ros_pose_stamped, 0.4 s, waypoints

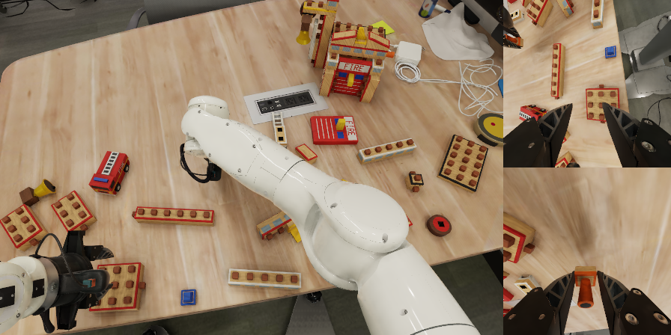R 628 -81 66, 36 -11 -93, 29 96 0, 31. L 366 186 143, 26 -25 -93, -92 22 -31, 48. Camera 171 -46 744, 50 -12 -86, -24 -97 0
right_pose: {position: {x: 0.6282, y: -0.0806, z: 0.0664}, orientation: {x: 0.145, y: 0.970, z: -0.027, w: 0.191}}
right_gripper: {position: 0.0305}
left_pose: {position: {x: 0.3660, y: 0.1863, z: 0.1434}, orientation: {x: -0.599, y: 0.780, z: -0.179, w: 0.026}}
left_gripper: {position: 0.0482}

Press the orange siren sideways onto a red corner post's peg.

right_pose: {position: {x: 0.5873, y: -0.1252, z: 0.0786}, orientation: {x: -0.077, y: 0.978, z: 0.019, w: 0.190}}
right_gripper: {position: 0.0000}
left_pose: {position: {x: 0.3662, y: 0.1863, z: 0.1434}, orientation: {x: -0.599, y: 0.780, z: -0.179, w: 0.026}}
left_gripper: {position: 0.0491}
